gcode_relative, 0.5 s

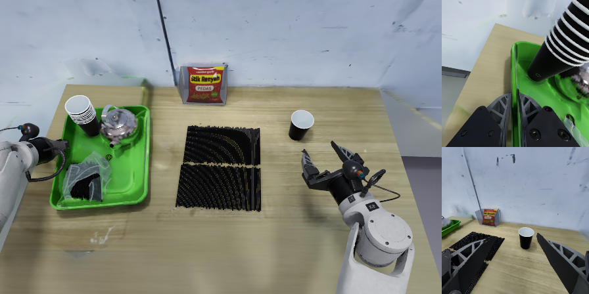R 467 -289 193, 93 27 -24, 27 -96 -2, 82. L 553 462 42, 66 -10 -74, 10 -97 22, 10. Camera 98 -47 832, 50 1 -87, 3 -100 0

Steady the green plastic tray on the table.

T2 G91 G1 X-21.2 Y-31.9 Z-3.1 A-0.2 B-0.1 C1.9 S0.0
